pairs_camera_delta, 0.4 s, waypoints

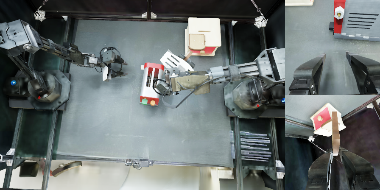R 166 -137 829, 30 -44 85, -77 -64 -6, 10. L -81 -126 1049, 88 13 46, 0 96 -27, 41. Camera 1035, -1 -26 -97

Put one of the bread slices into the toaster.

R: position x=-95 y=+27 z=-3 rotation rx=-15.7 ry=-2.3 rz=-26.9 grip=-10 | L: position x=+0 y=+0 z=+0 grip=+1
